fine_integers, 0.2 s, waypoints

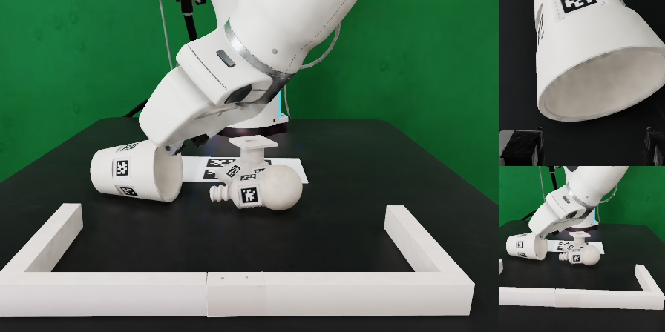R 437 -81 90, -37 -55 -75, -83 56 0, 39. Camera 989 -35 231, -95 5 -30, 4 100 2
43667,-8136,9021,11625,-21800,4338,3895

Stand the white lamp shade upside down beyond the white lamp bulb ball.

44466,-8651,8817,11876,-21378,4616,3780
